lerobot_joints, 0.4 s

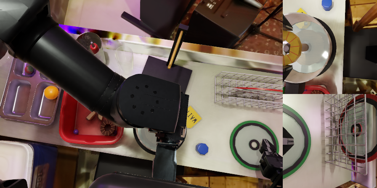R joints -14 -101 91 -128 -71 -30 -32, 247 -400 68, 72 1 -69, 2 -100 0, 0. L joints 75 160 69 -135 8 25 -67, 238 -26 210, 0 -1 -100, -5 100 -1, 62. Camera 183 25 802, 22 4 -97, 17 -99 0
{"right_j1.pos": -13.8, "right_j2.pos": -100.8, "right_j3.pos": 91.2, "right_j4.pos": -128.4, "right_j5.pos": -71.1, "right_j6.pos": -29.9, "right_j7.pos": -32.4, "right_grip.pos": 0, "left_j1.pos": 74.5, "left_j2.pos": 160.5, "left_j3.pos": 69.1, "left_j4.pos": -135.1, "left_j5.pos": 8.1, "left_j6.pos": 24.8, "left_j7.pos": -67.5, "left_grip.pos": 58}

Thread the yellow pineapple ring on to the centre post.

{"right_j1.pos": -13.8, "right_j2.pos": -100.8, "right_j3.pos": 91.2, "right_j4.pos": -128.4, "right_j5.pos": -71.1, "right_j6.pos": -29.9, "right_j7.pos": -32.4, "right_grip.pos": 0, "left_j1.pos": 78.6, "left_j2.pos": 162.3, "left_j3.pos": 65.1, "left_j4.pos": -133.2, "left_j5.pos": 3.3, "left_j6.pos": 26.0, "left_j7.pos": -65.4, "left_grip.pos": 55}
